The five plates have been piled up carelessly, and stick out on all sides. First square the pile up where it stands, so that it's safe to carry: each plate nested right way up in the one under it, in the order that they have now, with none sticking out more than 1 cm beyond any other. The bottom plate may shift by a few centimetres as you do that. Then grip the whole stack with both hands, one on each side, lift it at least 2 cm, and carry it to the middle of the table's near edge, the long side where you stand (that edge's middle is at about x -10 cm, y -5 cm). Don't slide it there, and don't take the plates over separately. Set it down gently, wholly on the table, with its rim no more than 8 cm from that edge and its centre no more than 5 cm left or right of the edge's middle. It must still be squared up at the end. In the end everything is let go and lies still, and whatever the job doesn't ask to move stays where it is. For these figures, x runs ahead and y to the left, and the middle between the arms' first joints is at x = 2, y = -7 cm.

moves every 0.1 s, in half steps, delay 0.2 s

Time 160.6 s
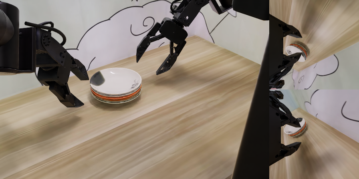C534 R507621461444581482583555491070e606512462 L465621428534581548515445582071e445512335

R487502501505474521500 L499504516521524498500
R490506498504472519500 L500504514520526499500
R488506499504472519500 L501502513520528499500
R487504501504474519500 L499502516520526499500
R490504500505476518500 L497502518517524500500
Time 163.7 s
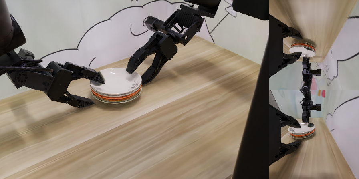C534 R497626453433557452546582533061e575515464 L474626437566558548546418534061e448516369

R491504492 L512504508
R493506495501500498489 L508506506500500500489
R496508495501500498489 L507506505500500500490
R499508497500500500480 L504506501500502500481
R504506501500498500485 L500504500500502500485
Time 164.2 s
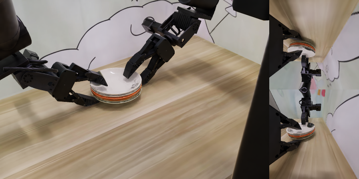C534 R494627452433557452546582533047e572516462 L476627438566558548546418534047e450517371

R501504498500498500483 L499502502500500500483
R498500499500500500487 L502500504500500500487
R498500499500500500488 L502500504500500500488
R498500499500500500488 L502500504500500500488
hold
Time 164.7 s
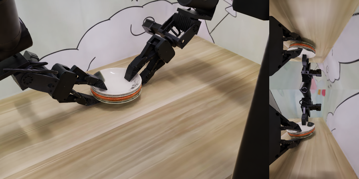C534 R495628452433557452546582533035e571516461 L476628438566558548546418534035e451517372

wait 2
R498490499 L502488501
R498478499 L502476501
R499458497 L502458501
R499446497 L502446501
R498452496 L502452501
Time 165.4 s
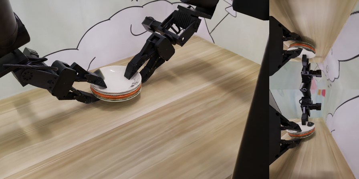C534 R495625452434558452547582534035e575515463 L476625438566559547547419535035e448516368

R497462498 L502462501
R499480497 L503480499
R499490497 L502490501
R499496497 L504496501
R499496497 L503496502
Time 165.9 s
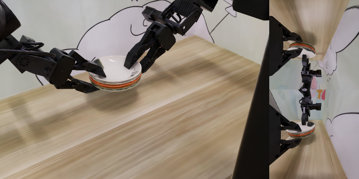C534 R495617452434558452547582534035e585512468 L475618438566559547547419535035e442513359

R499496497 L503496502
R499496497 L503496502
R497496498 L502496501
R497498498 L502496501
hold
hold
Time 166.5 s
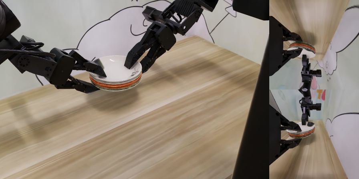C534 R495617452434557452547582533035e586512468 L476617438566558547547419535035e442513359

hold
R507498486 L511498491
R518498474 L520498478
R534500455 L537500457
R543500442 L546500444
R542500444 L545502446
R542500444 L545500446
